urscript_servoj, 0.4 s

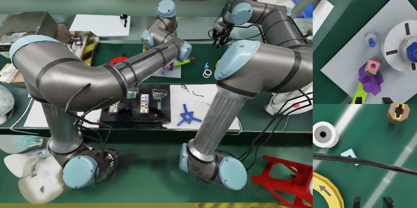R joints 73 -49 59 -99 -90 37, 769 -411 153, 0 0 -100, 81 58 0, 30. L joints 50 -56 74 -123 -93 10, 670 -97 157, 16 -20 -97, 77 64 0, 27. Camera 76 1 753, 38 0 -93, 1 -100 0
servoj([1.2664, -0.8549, 1.0210, -1.7356, -1.5717, 0.6426]) # right
rq_move(168) # right
servoj([0.8753, -0.9697, 1.2985, -2.1472, -1.6195, 0.1768]) # left
rq_move(176) # left

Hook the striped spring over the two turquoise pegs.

rq_move(169) # right
servoj([0.9737, -1.2718, 1.4404, -1.9762, -1.5890, 0.0551]) # left
rq_move(174) # left
